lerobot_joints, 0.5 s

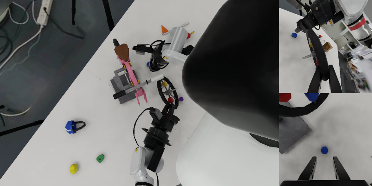R joints -10 -7 7 -102 172 -75 82, 302 -174 66, 25 9 -96, 34 -94 0, 40. L joints -13 40 -62 -91 -20 -31 18, 113 -25 133, 22 -97 -9, -66 -22 72, 16. Camera 187 109 928, 9 -13 -99, -82 -57 0
{"right_j1.pos": -10.1, "right_j2.pos": -7.4, "right_j3.pos": 7.1, "right_j4.pos": -102.0, "right_j5.pos": 172.1, "right_j6.pos": -75.5, "right_j7.pos": 82.0, "right_grip.pos": 47, "left_j1.pos": -13.1, "left_j2.pos": 40.1, "left_j3.pos": -61.8, "left_j4.pos": -90.7, "left_j5.pos": -19.7, "left_j6.pos": -30.8, "left_j7.pos": 18.3, "left_grip.pos": 19}

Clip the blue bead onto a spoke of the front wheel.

{"right_j1.pos": -11.2, "right_j2.pos": -7.9, "right_j3.pos": 7.9, "right_j4.pos": -96.9, "right_j5.pos": 171.8, "right_j6.pos": -71.4, "right_j7.pos": 82.2, "right_grip.pos": 47, "left_j1.pos": -13.1, "left_j2.pos": 40.1, "left_j3.pos": -61.8, "left_j4.pos": -90.7, "left_j5.pos": -19.7, "left_j6.pos": -30.8, "left_j7.pos": 18.3, "left_grip.pos": 0}
